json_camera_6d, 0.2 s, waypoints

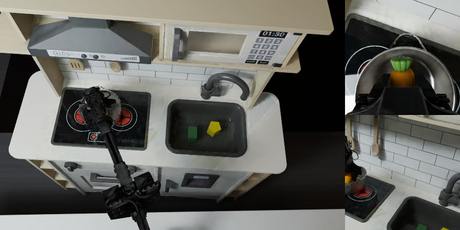R -216 -21 895, -15 10 98, 95 -25 17, 35. Camera 843, 5 -43 -90
{"arm": {"position": [-0.216, -0.021, 0.895], "rotation": [-0.259, -0.964, 0.061, 0.954, -0.246, 0.173], "gripper": 0.035}}

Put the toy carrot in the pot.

{"arm": {"position": [-0.216, -0.021, 0.895], "rotation": [-0.259, -0.964, 0.061, 0.954, -0.246, 0.173], "gripper": 0.000}}
